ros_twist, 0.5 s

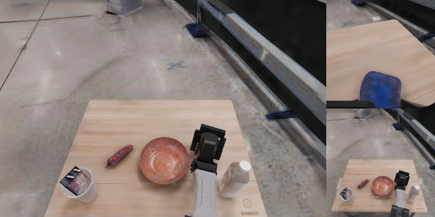R 643 -200 11, 82 -33 -48, -38 -93 -1, 74. Camera 235 0 741, 66 -1 -75, -2 -100 -1

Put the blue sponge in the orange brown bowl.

twist: {linear: {x: -0.004, y: -0.004, z: 0.001}, angular: {x: -0.01, y: 0.02, z: -0.01}}
gripper: {position: 0.018}
